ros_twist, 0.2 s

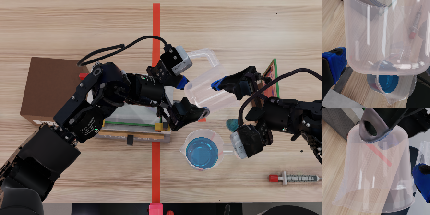R 260 -133 210, 36 72 -60, 54 36 76, 92. L 279 -88 187, 4 -84 -55, -83 -33 45, 77. Camera 44 -13 896, 29 0 -96, -1 -100 0

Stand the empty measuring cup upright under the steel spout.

right_twist: {linear: {x: -0.012, y: -0.011, z: 0.021}, angular: {x: 0.01, y: 0.10, z: -0.04}}
right_gripper: {position: 0.093}
left_twist: {linear: {x: 0.073, y: 0.122, z: 0.005}, angular: {x: -0.19, y: -0.49, z: -0.05}}
left_gripper: {position: 0.067}
